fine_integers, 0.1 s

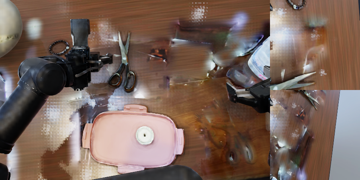R 362 -336 188, 79 20 -57, 24 -97 1, 107. L 559 77 62, 58 -10 -81, -18 -98 -1, 106. Camera 140 -23 851, 33 -3 -94, -16 -99 -3
36198,-33564,18830,-26736,-3363,-13914,10660,55915,7678,6163,29260,-2702,9568,10558

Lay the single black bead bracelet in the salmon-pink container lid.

36198,-33564,18830,-26736,-3363,-13914,10660,60681,11689,4959,29536,-1674,9656,10619
